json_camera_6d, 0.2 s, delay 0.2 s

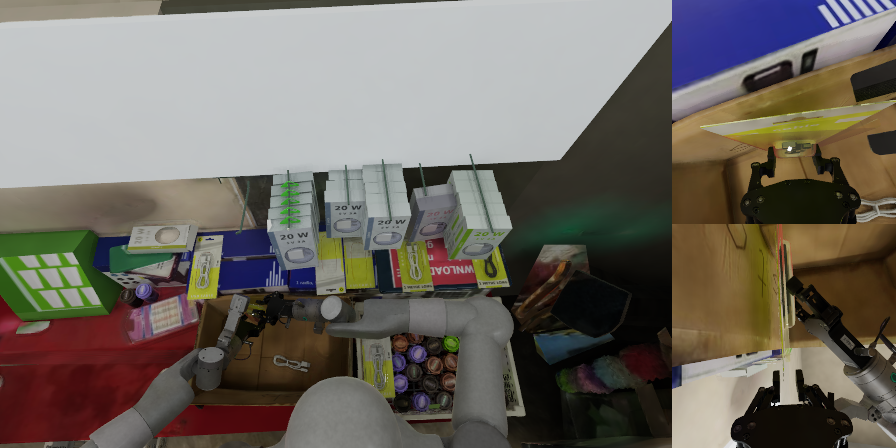R -214 234 1033, -85 7 51, -21 86 -46, 19. L -256 295 1131, 19 -22 96, 96 23 -14, 45. Camera 1237, -2 -49 -87
{"right": {"position": [-0.214, 0.234, 1.033], "rotation": [0.476, 0.500, 0.723, -0.207, 0.863, -0.461], "gripper": 0.019}, "left": {"position": [-0.256, 0.295, 1.131], "rotation": [0.189, -0.947, -0.259, 0.964, 0.229, -0.137], "gripper": 0.045}}

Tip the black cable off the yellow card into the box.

{"right": {"position": [-0.217, 0.233, 1.038], "rotation": [0.479, 0.499, 0.722, -0.210, 0.864, -0.458], "gripper": 0.018}, "left": {"position": [-0.256, 0.295, 1.131], "rotation": [0.187, -0.947, -0.260, 0.964, 0.228, -0.137], "gripper": 0.038}}
